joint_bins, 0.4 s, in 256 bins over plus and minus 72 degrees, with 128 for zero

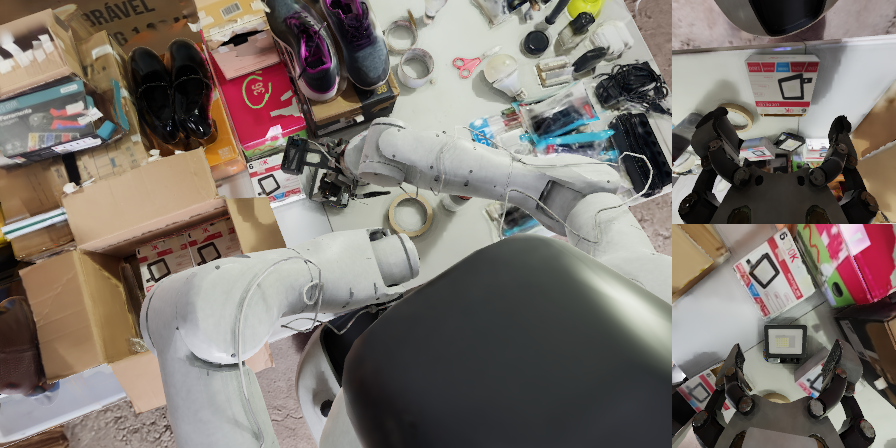R joints -50 -56 38 -95 -46 1 62, 452 -91 94, 36 35 -87, 70 -72 0, 112. L joints -18 -106 42 -97 83 -43 -3, 219 -59 97, 0 0 -100, 27 96 0, 120. Camera 207 33 1069, 14 -9 -99, -55 -83 0

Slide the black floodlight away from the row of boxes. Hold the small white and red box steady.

127 126 127 132 127 127 125 237 131 126 130 131 129 129 128 255
